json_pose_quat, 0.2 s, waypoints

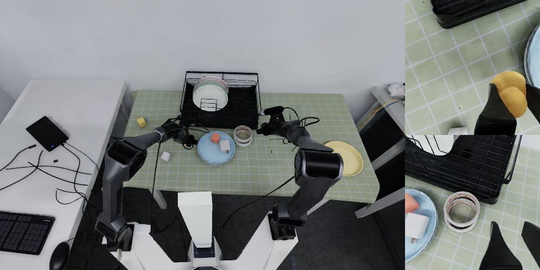R 396 -316 153, 64 14 -75, 21 -98 0, 35. L 401 47 67, 32 -18 -93, -49 -87 0, 37. Camera -177 -19 978, 55 -1 -83, -6 -100 -3
{"right": {"position": [0.396, -0.316, 0.153], "rotation": [0.039, -0.931, -0.098, -0.349], "gripper": 0.035}, "left": {"position": [0.401, 0.047, 0.067], "rotation": [0.046, 0.950, -0.251, 0.182], "gripper": 0.037}}

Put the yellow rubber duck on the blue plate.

{"right": {"position": [0.396, -0.317, 0.153], "gripper": 0.036}, "left": {"position": [0.398, 0.041, 0.070], "rotation": [0.047, 0.950, -0.250, 0.182], "gripper": 0.000}}
